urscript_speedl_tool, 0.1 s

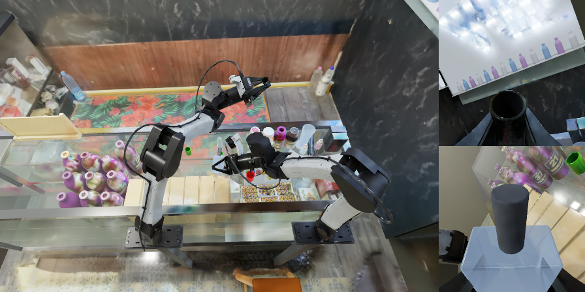R -25 770 403, -92 39 6, 36 75 55, 48. L 142 562 611, 93 -30 21, 32 38 -87, 23. Camera 922, -2 84 54, 100 3 0

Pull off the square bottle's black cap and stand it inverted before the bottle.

speedl(in_tool([-0.067, 0.027, 0.113, -0.27, 0.17, -0.69]), a=5) # right
rq_move(243) # right
speedl(in_tool([-0.003, 0.022, -0.045, 0.32, -0.34, -0.58]), a=5) # left
rq_move(255) # left
